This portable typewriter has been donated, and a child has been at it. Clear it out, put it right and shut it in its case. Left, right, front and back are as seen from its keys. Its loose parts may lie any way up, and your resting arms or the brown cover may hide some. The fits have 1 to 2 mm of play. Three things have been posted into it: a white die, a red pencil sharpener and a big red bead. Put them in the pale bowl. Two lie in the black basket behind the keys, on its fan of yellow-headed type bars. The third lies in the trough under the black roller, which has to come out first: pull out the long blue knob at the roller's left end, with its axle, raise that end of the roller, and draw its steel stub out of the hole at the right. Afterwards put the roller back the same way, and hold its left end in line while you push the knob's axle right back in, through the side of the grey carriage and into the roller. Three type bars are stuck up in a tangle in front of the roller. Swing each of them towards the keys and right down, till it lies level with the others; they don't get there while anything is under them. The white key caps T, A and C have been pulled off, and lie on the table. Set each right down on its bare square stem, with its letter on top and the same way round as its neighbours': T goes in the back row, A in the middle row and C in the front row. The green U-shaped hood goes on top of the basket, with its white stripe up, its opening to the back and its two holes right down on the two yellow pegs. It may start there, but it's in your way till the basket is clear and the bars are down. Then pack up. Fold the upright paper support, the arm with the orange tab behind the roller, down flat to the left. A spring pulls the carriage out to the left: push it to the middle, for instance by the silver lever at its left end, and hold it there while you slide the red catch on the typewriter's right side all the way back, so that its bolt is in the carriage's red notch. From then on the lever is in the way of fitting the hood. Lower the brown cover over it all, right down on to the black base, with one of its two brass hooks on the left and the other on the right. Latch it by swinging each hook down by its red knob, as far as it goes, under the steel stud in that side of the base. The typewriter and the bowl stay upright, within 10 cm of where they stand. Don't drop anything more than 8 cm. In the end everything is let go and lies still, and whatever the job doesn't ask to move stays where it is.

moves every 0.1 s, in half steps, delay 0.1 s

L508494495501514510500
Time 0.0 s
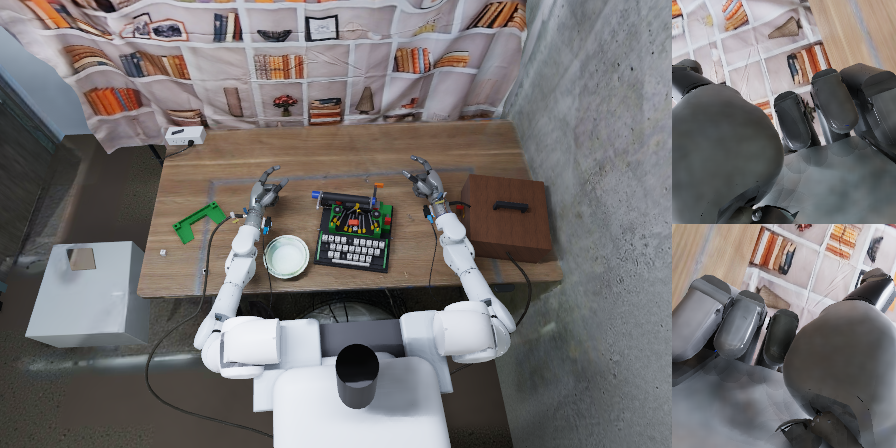C561 R557788466410492542465458416095e598766325 L449789456589489544466548581094e416766315

L515488487503526520500
L513484487502530524492
L515484487502530524492
L517484487502532524494
L517484489502532524500
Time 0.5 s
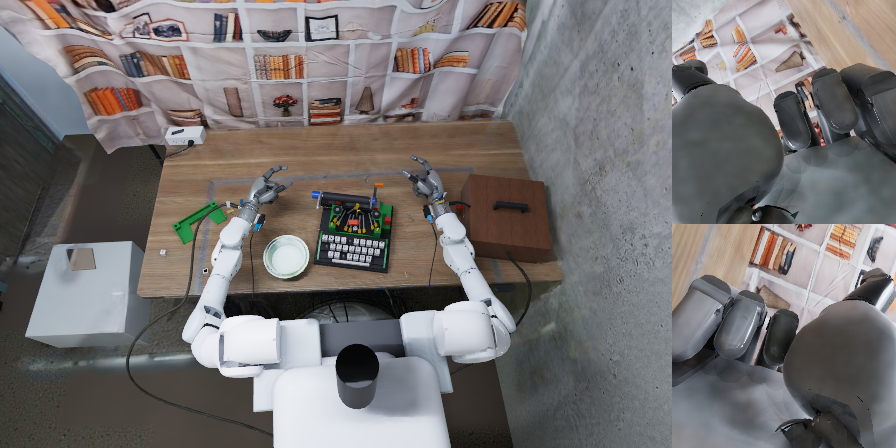C561 R557788466410492542465458416095e598766325 L454786451598506518481541589085e410761320

L515482491504530524495
L517482489504530522500
L517482489504530522500
L515484489504530524500
L513484489504530524493
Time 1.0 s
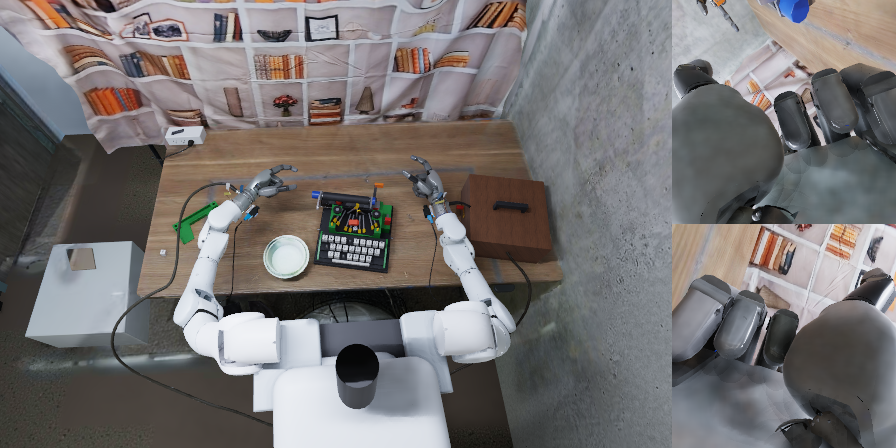C561 R557788466410492542465458416095e598766325 L458783447596527491499536593080e406753329

L513484487506532524493
L513484487508532523494
L513484487508530523500
L515488485508528523495
L515488485508530523500
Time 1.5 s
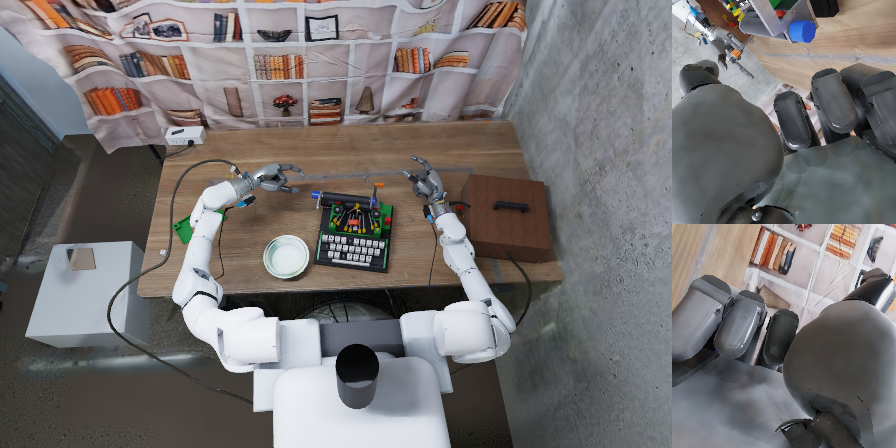C561 R557788466410492542465458416095e598766325 L462781443582547468517533593067e407746340

L513490483511530521495
L511488483513530521500
L509492479513530521495
L511494479515530521500
L513496481517530521500
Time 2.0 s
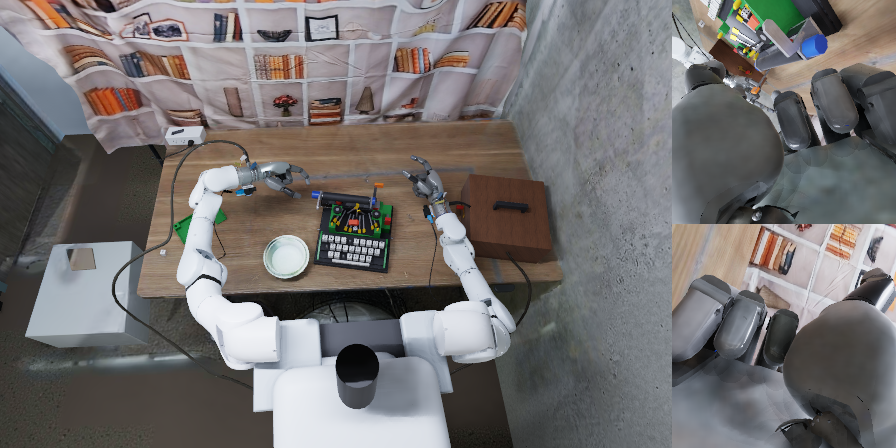C561 R557788466410492542465458416095e598766325 L465780436560565454537528588057e411739350

L513496481517530519500
L515494481517528517495
L517496483519528517495
L521498483521528517500
L523496486521528517500
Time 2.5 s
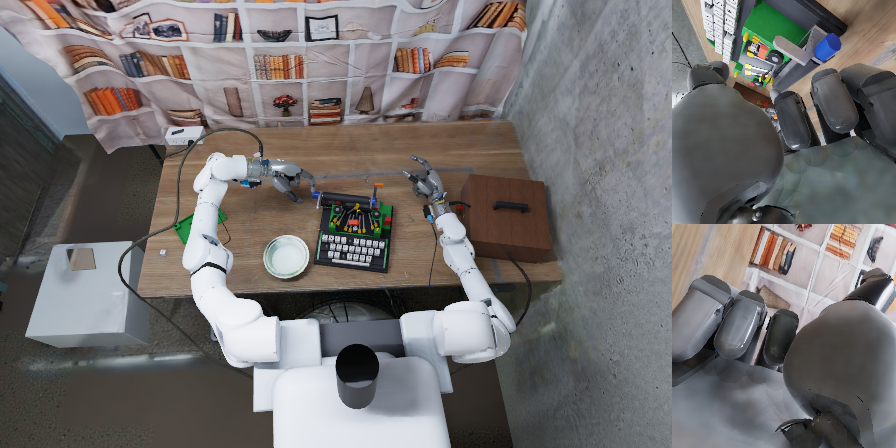C561 R557788466410492542465458416095e598766325 L468779431535581454555522581052e415733357

L525496484521530515500e507472521
L529494486523530516500e507470519
L525502486523530518495
L525500486523530516495
L533496488525530512500
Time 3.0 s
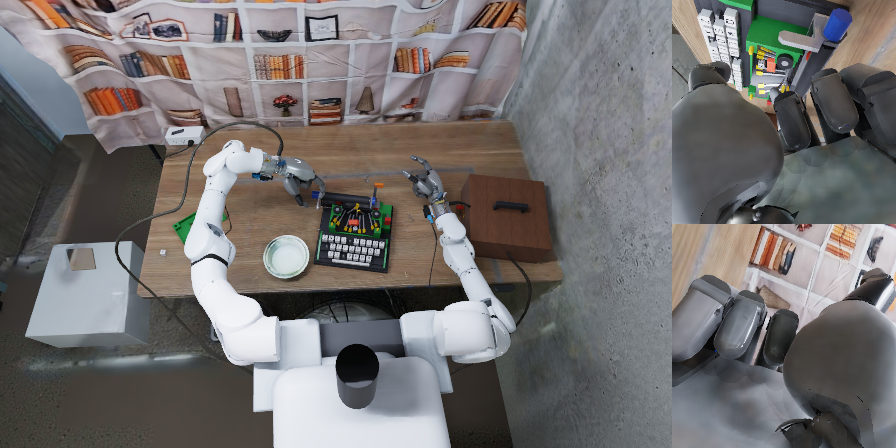C561 R557788466410492542465458416095e598766325 L474780428512593465571517568047e417728361

L535494490525528512500
L535494490525528510500
L535490490525530510500
L535492488528530508500
L537492488528528508500
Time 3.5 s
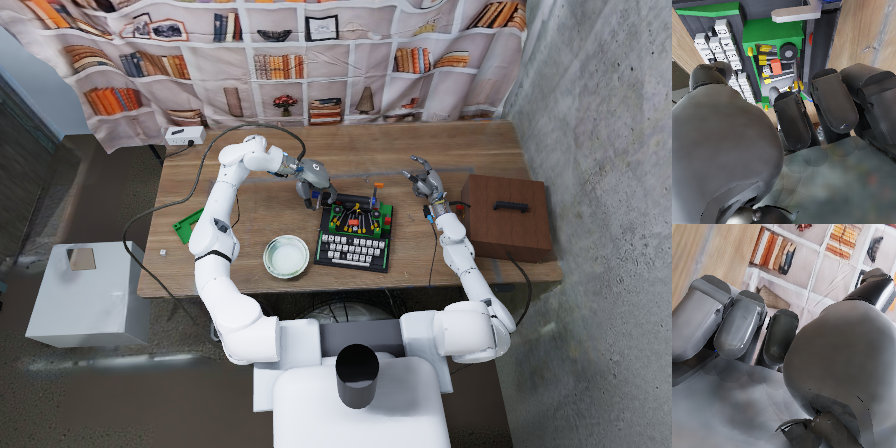C561 R557788466410492542465458416095e598766325 L482780426495599486585512551047e419727362

L537494487526528506500e496498500
L537496487528528506500e496496500
L529498484528528506500
L531498482528530504500
L533498480528528502500
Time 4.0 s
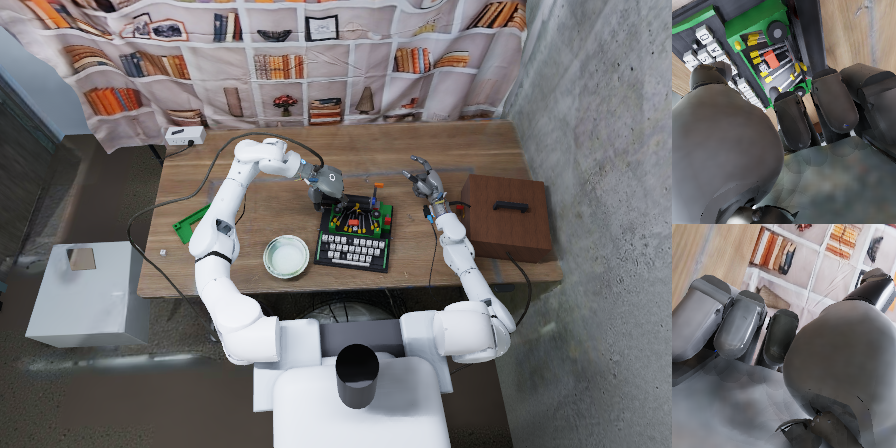C561 R557788466410492542465458416095e598766325 L489780423488598513595508531047e419728361

L535496480528528500500e491514489
L534498478528528500500e487514485
L528500478528528500500
L530502474528528496500
L530500474528526494500
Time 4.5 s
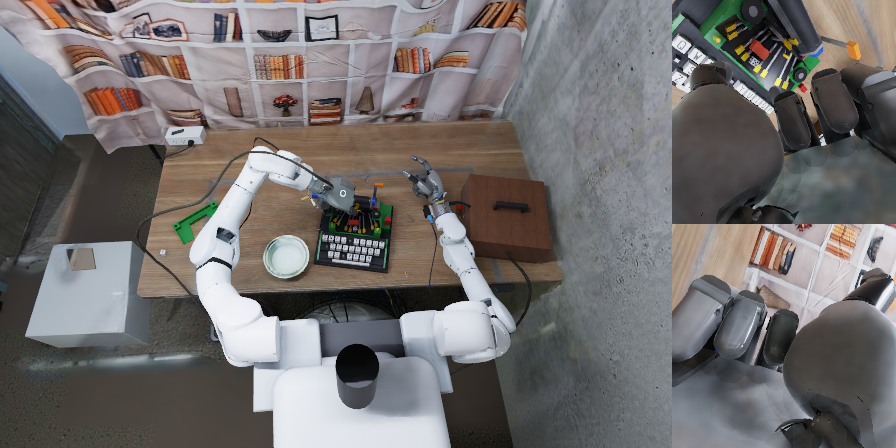C561 R557788466410492542465458416095e598766325 L497781419494591540600503509047e417733358

L528500474526526496500
L524500476522522496500e473504480
L519500479516518497500e467492484
L507504486510510501500
L509504489508510501500
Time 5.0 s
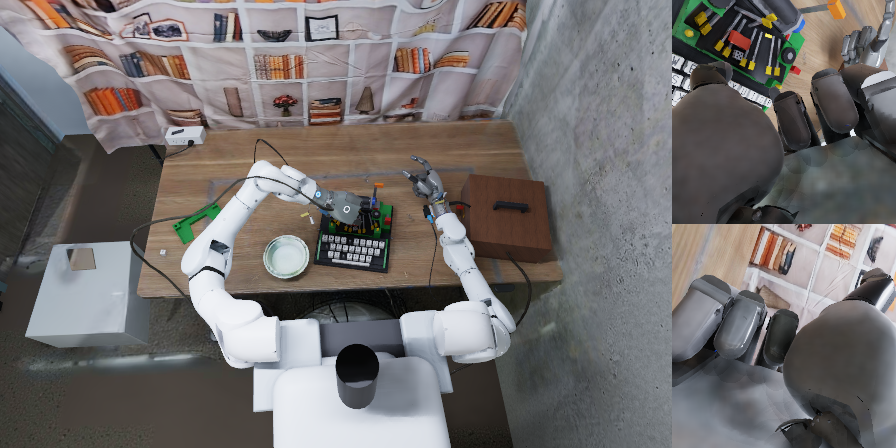C561 R557788466410492542465458416095e598766325 L502781414504583556600500493047e412735353

L509504491512510499500
L513504485512512499500e467476490
L513504483512512499500e464468492
L505506488510510501500
L503506490504506500500
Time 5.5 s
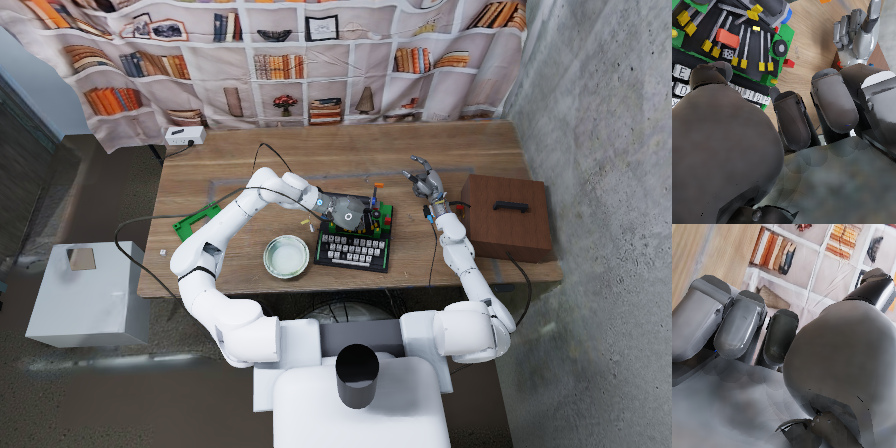C561 R557788466410492542465458416095e598766325 L504781412510577563599500484047e407732351

L502502496
hold
hold
L505526516
L510550533
L514564535
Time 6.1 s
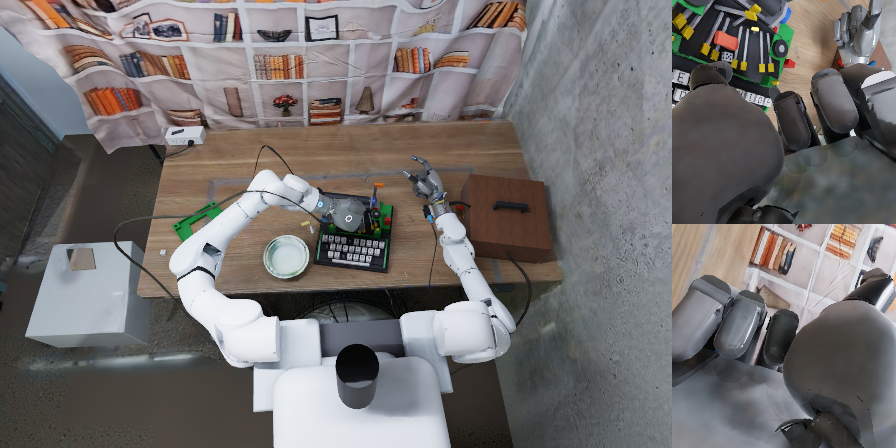C561 R557788466410492542465458416095e598766325 L505786416510576564599500484047e408733352

L511544519
L511544521e515496513
L512552533e521496517
L509564539
L506544522
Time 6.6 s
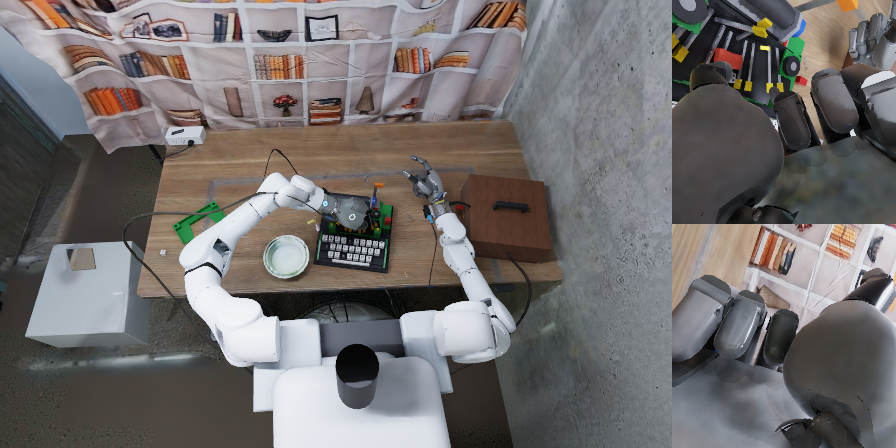C561 R557788466410492542465458416095e598766325 L508799424511576564599500483047e413734355

L507546517
L508558523
L505550514
L500540500
L500534498
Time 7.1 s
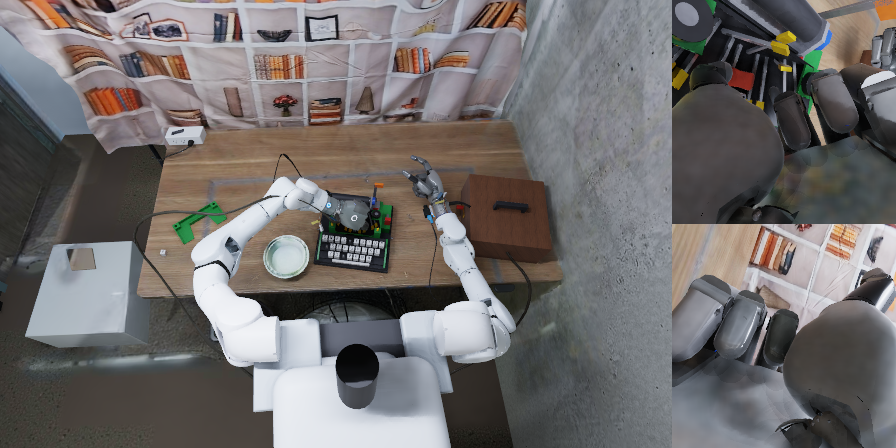C561 R557788466410492542465458416095e598766325 L509809428511576564599500484047e418737357

L500528496
L500516496
L502506498500502500477
L502504498500502500477
L502502498500500500493
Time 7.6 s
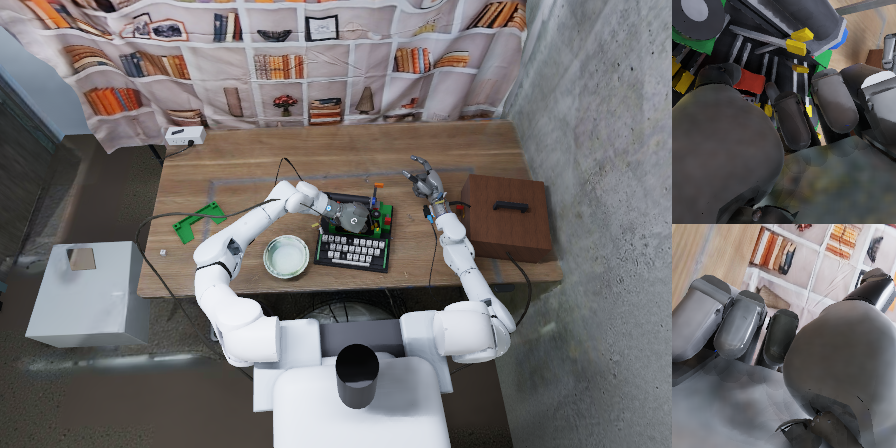C561 R557788466410492542465458416095e598766325 L509812428511576564599500483024e419738356

L502502496
hold
hold
hold
L500486500
L500472500
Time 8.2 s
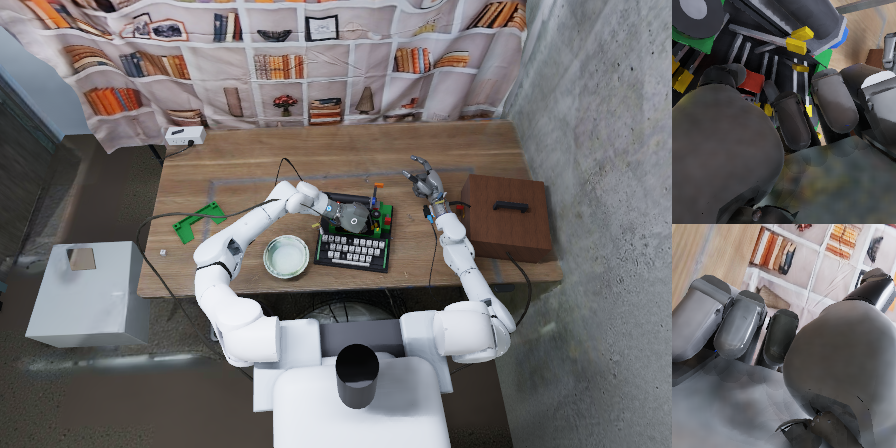C561 R557788466410492542465458416095e598766325 L510812427511577563599500483023e418737356

L500450506
L497436508
L497428508
L497426508
L499452508
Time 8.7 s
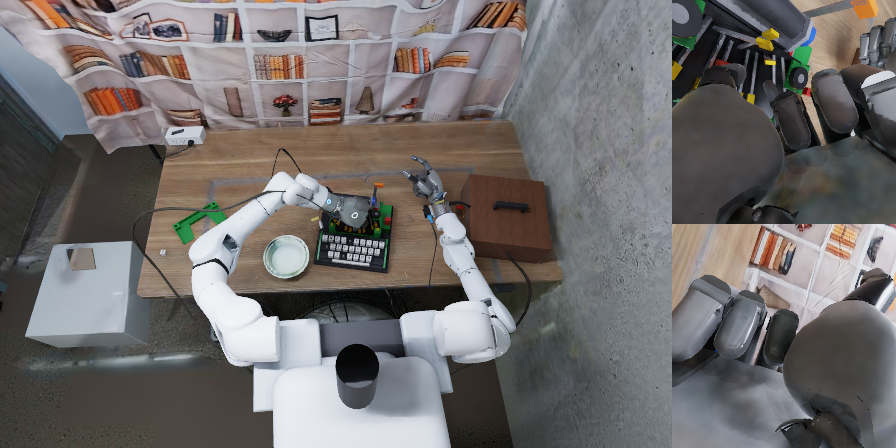C561 R557788466410492542465458416095e598766325 L510799427511577563599500483023e417734358

L497480508
L496498504
hold
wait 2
L507496486495502508510
L514494475491502513510
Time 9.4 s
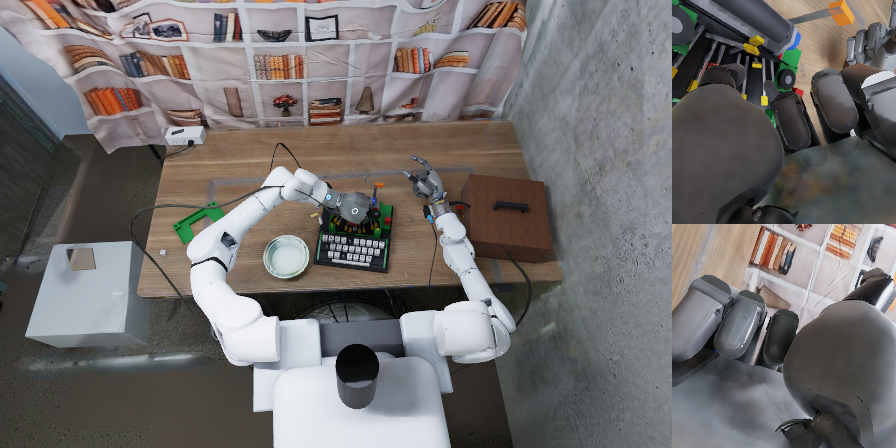C561 R557788466410492542465458416095e598766325 L509797426509578562599502483026e417732359

L524490474493502514505
L513494489497500508500
L511494493498500506511
L507496490496500506511e509476515
L513492489496502506506e509472517
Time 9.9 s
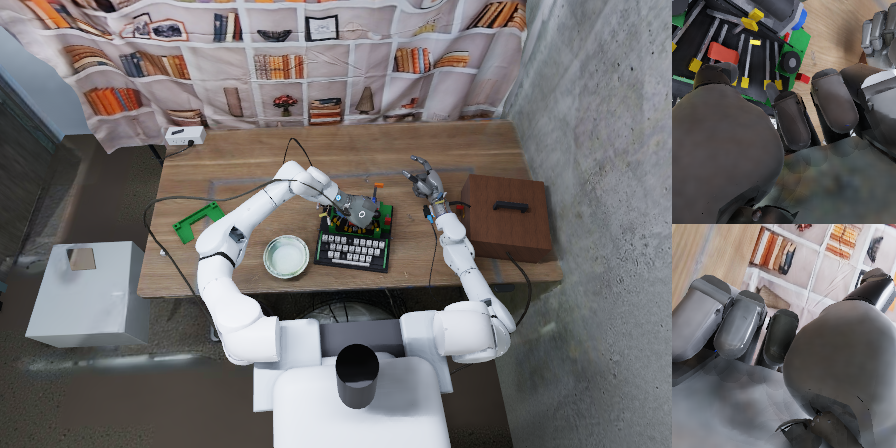C561 R557788466410492542465458416095e598766325 L514795421504582558598508482039e422730362

L504498494497500508500
L505500490497500508500
L509498487496502506500
L509496491498502504500e507474513
L504498496e499476510
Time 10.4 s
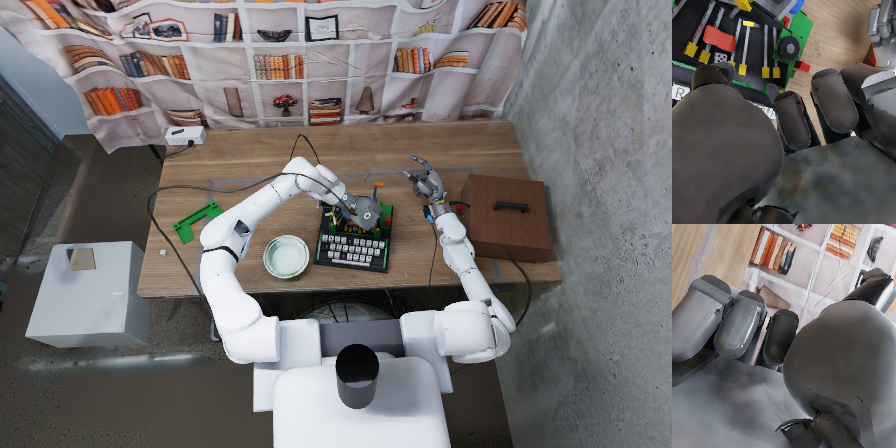C561 R557788466410492542465458416095e598766325 L516794418501583555597512480040e425727365

L494502504
hold
hold
hold
L498500504496484496500
L495500508495468490500
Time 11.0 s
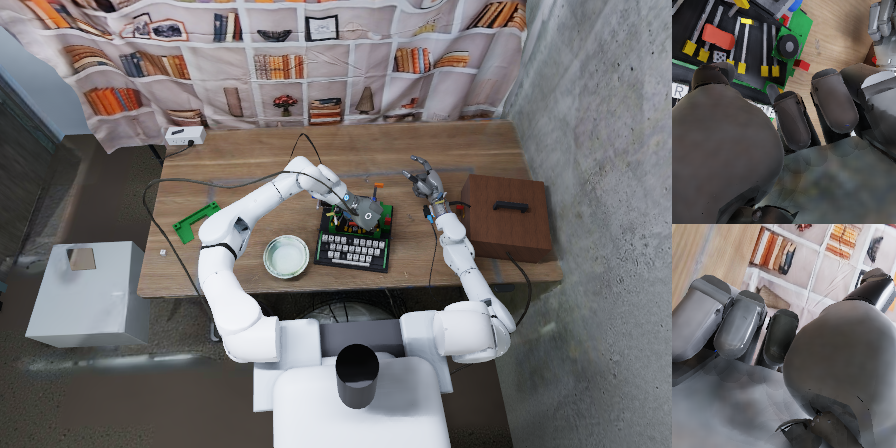C561 R557788466410492542465458416095e598766325 L515794418498584555598513484040e423726365

L491502513495464486500
L491504511493464485500e468528472
L493502510493464485500e470528470
L491504509495464488500
L494506506497464486500
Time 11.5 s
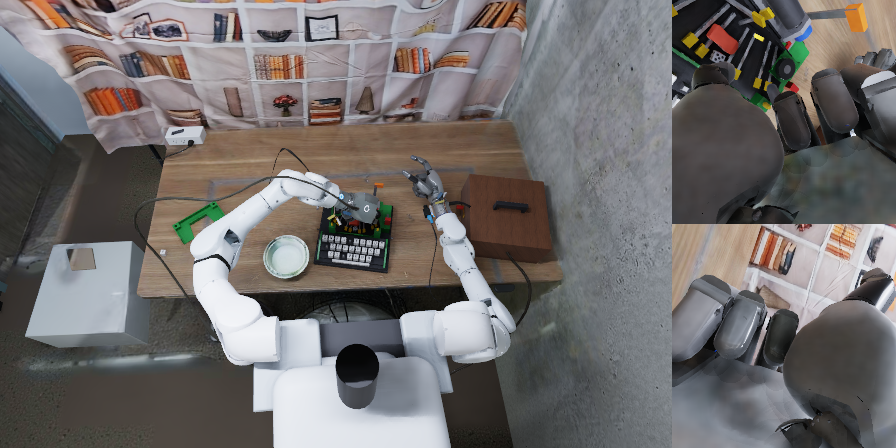C561 R557788466410492542465458416095e598766325 L513794422491587548599501517040e417733358

L494504506497464484500
L494504504497464484500
L496502506499464484500
L496502504499464484500
L496502502499464484500
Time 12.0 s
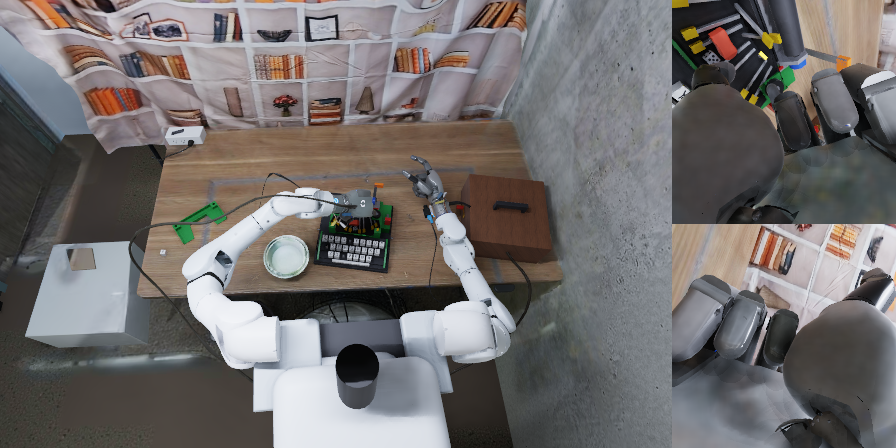C561 R557788466410492542465458416095e598766325 L511795424488589544587488548040e412743347

L496504502501464484500
L496504502503464484500
L496504502503464484500
L496504502505466484500
L498504502505466484500
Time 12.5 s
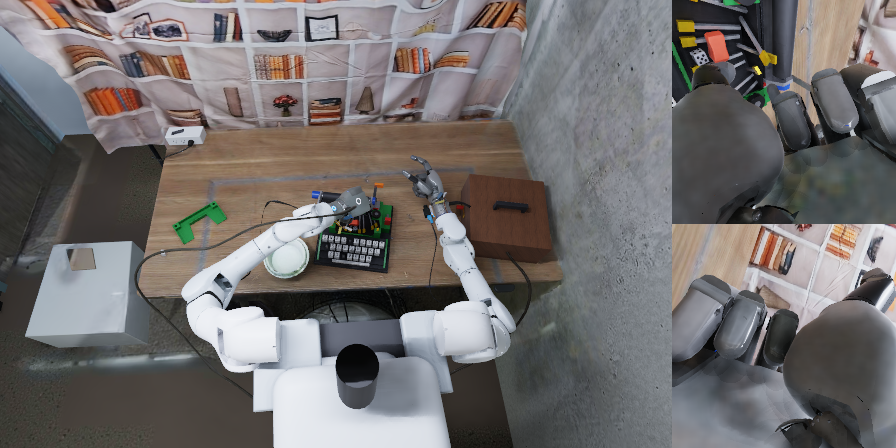C561 R557788466410492542465458416095e598766325 L509795427485589544565475572040e411753336

L500506500505464484500
L500506500505466486500
L500510498503468486500
L502524496501482492500
L505536492
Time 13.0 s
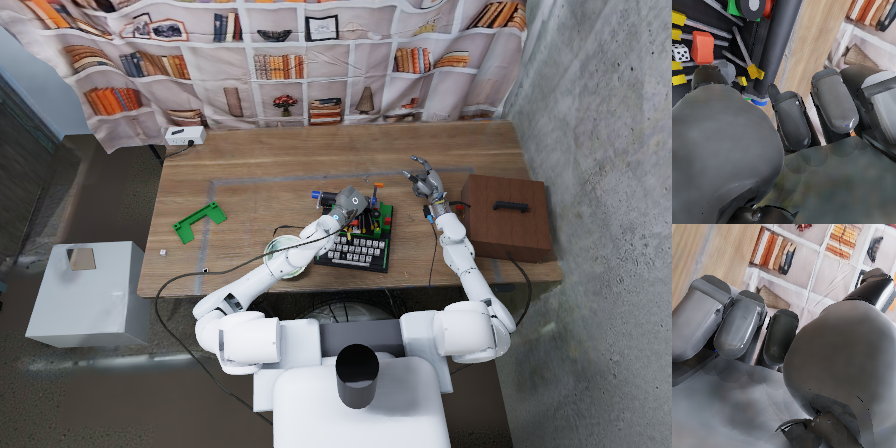C561 R557788466410492542465458416095e598766325 L508796428483588544540466585040e416762327

L501534488
L503526484
L508522468
L513518457
L517516453
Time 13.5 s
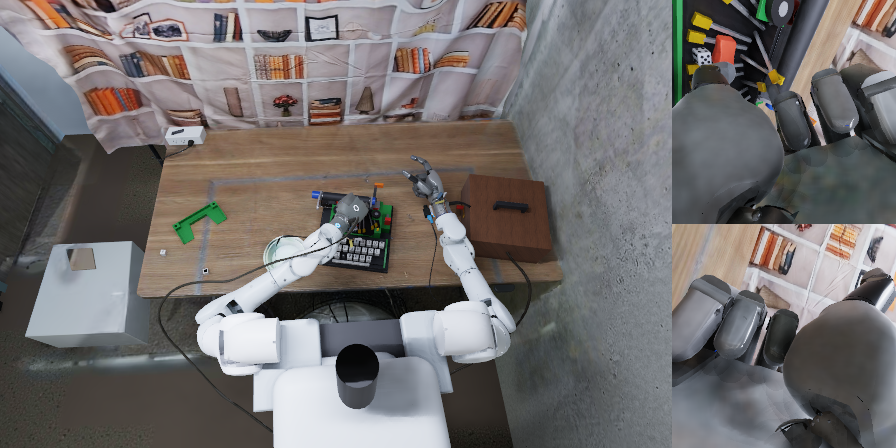C561 R557788466410492542465458416095e598766325 L509801423482588544539466585040e417764324

L519516457
L515498491500502498489
L513484519500502498489
L509478543500500500477
L506482553500498500482
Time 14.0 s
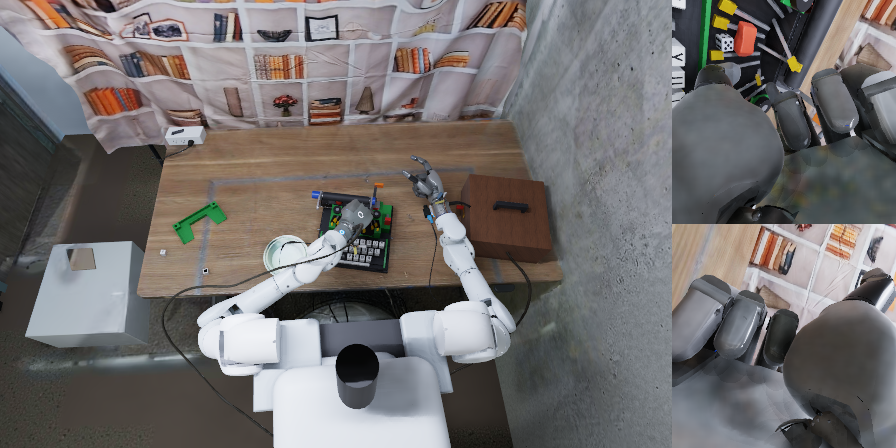C561 R557788466410492542465458416095e598766325 L513801422483589543540466585019e419765323

L505496546502498500482
L505508538502500500489
L505520514496494494500
L504526496491486487500
L507526484487480479500
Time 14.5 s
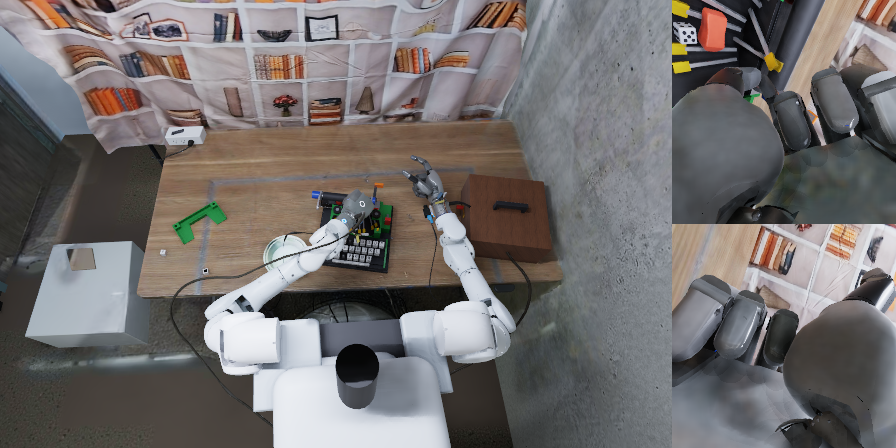C561 R557788466410492542465458416095e598766325 L514802429485590541535466587000e424766326

L505520482486476475500
L505514484484476473500
L505512486484476473500
L503512488484474473500
L503514488484474471500
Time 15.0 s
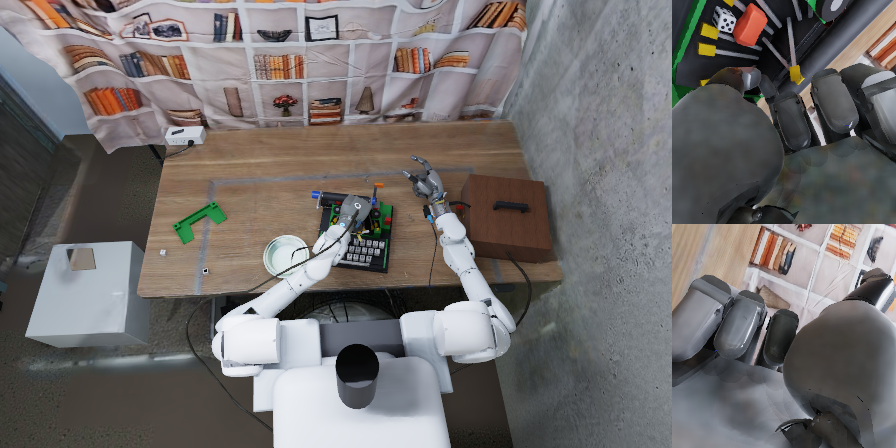C561 R557788466410492542465458416095e598766325 L516805425500596527508473596000e431772319

L505514490484474473500
L503514490484474473500
L505512490484474473500
L505514492486474473500
L507514492486476473500
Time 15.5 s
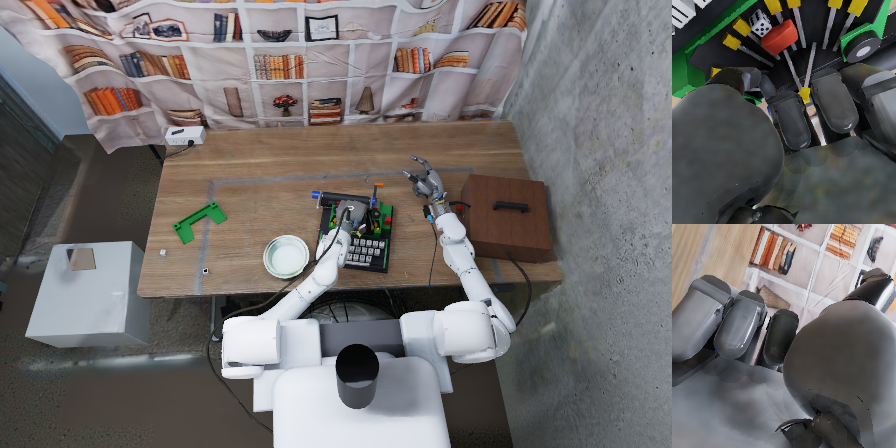C561 R557788466410492542465458416095e598766325 L518807423519597517481487597000e440776312

L505516490484476473500
L507518490487482481500
L509520491493488489500
L509520491495492492500
L505514492496496496500
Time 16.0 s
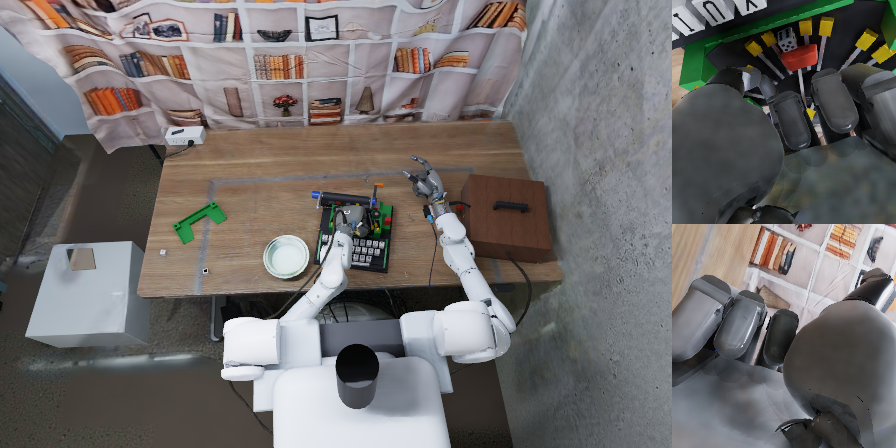C561 R557788466410492542465458416095e598766325 L520811421532594512467499594000e447777307

L502512494
L504514496
L506516494
L509516493
L507512492
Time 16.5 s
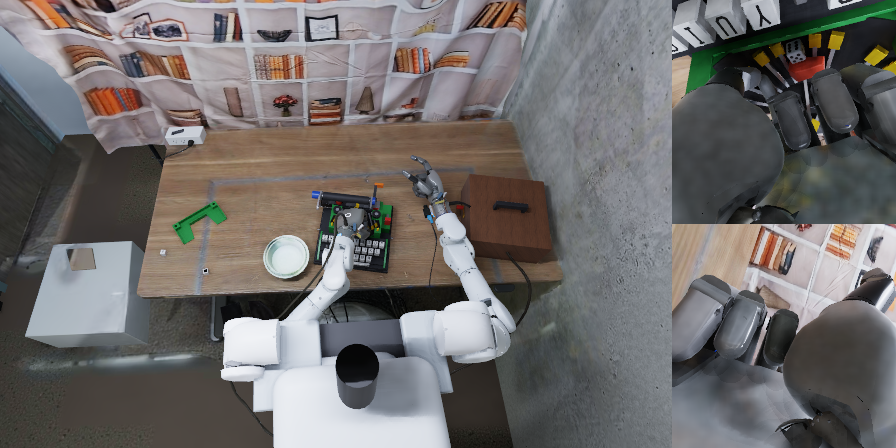C561 R557788466410492542465458416095e598766325 L521813421532594512466499594000e449777306

L504508494
L502506496
L502504498
L502504498
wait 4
L490480499502502500514
L480460501502502500506
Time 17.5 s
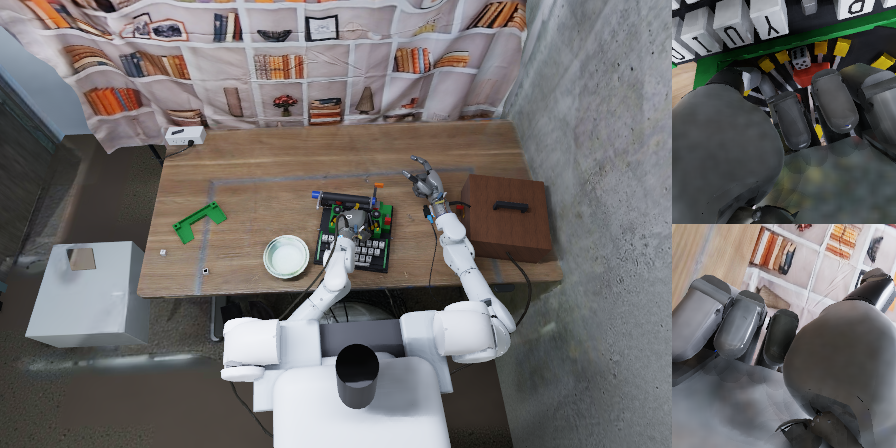C561 R557788466410492542465458416095e598766325 L521814419532594511466500594002e448777305

L477440508512508503519
L481430515522514505518
L478436525528518508527
L476444532530520508521
L463462544532520506512
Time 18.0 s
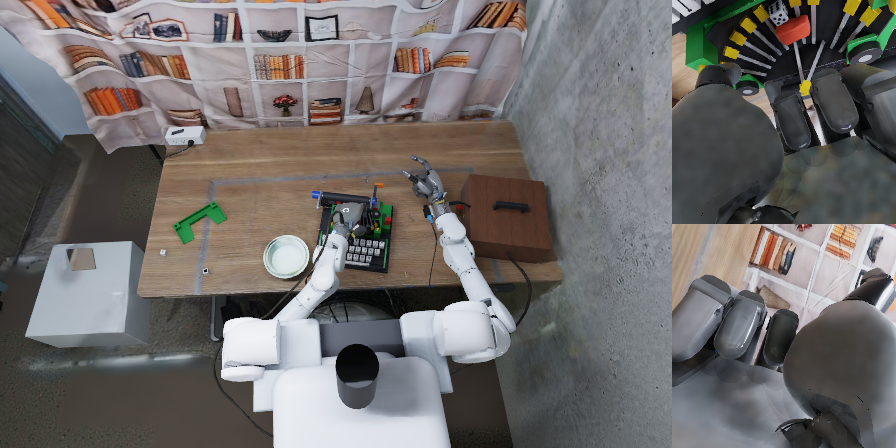C561 R557788466410492542465458416095e598766325 L517800422531592523480483596037e438776306

L456472553532522506505
L461498541524514506500
L470512530516508505500
L487526509506504502500
L490530505
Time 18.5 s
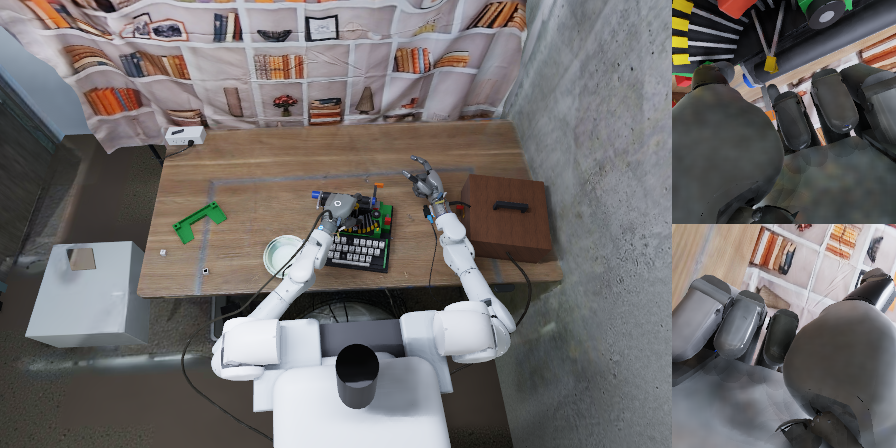C561 R557788466410492542465458416095e598766325 L512800430532588535492466594041e428774307

L491518489
L488506473
L479506460
L473510456
L469516458
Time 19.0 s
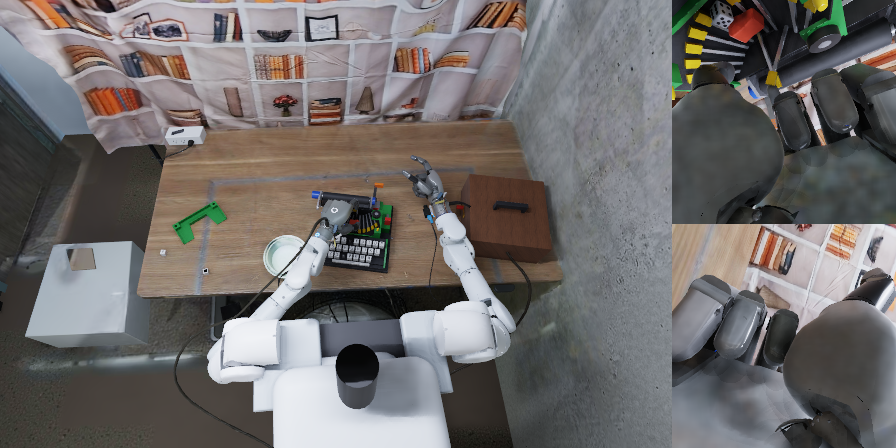C561 R557788466410492542465458416095e598766325 L508803423532588535492465593041e425773302

L467522460
L481498489500500502492
L499474516500500502492
L515460543502500500478
L520466556504500498481
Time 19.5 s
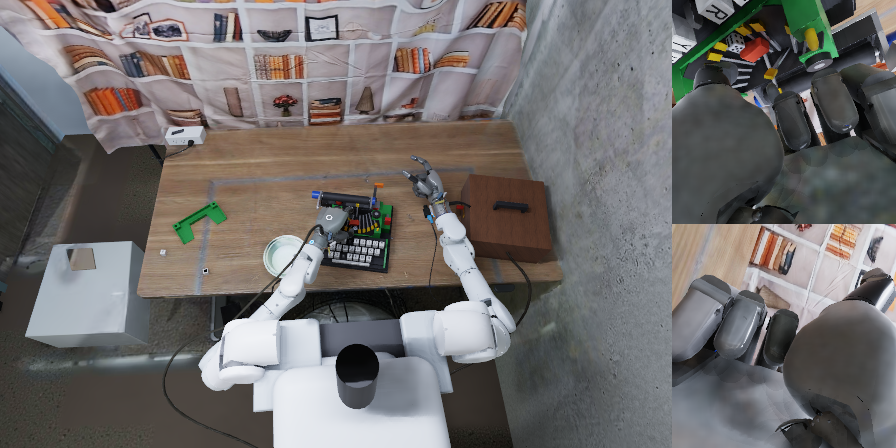C561 R557788466410492542465458416095e598766325 L506802422531589534492467594024e423773300

L521480552502500500479
L519490545502500500486
L506510522498500506500
L492530499491498511500
L485530489483496519500
